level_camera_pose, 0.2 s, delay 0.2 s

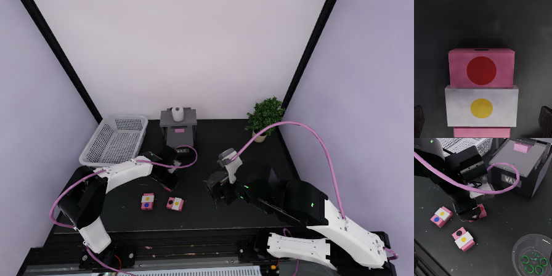R 45 487 268, -58 53 62, 76 9 64, 91. L -167 801 404, 10 98 17, 87 0 -50, 81. Camera 847, 2 76 65, 100 -2 0
R511622317442553562576509564091 L458700351510598517587500450081

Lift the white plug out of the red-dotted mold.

L457706349509599515587500450080
